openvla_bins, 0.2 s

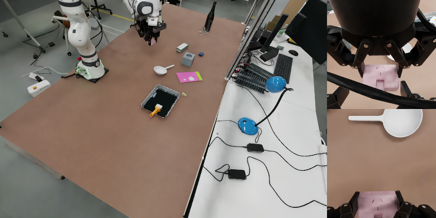R -92 -561 1245, -8 58 81, -71 54 -45, 65. L -109 -595 1251, 50 83 26, -70 56 -44, 87. Camera 867, 7 -57 -82

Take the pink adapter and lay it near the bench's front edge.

128 128 128 128 128 128 76 129 129 128 128 128 128 254
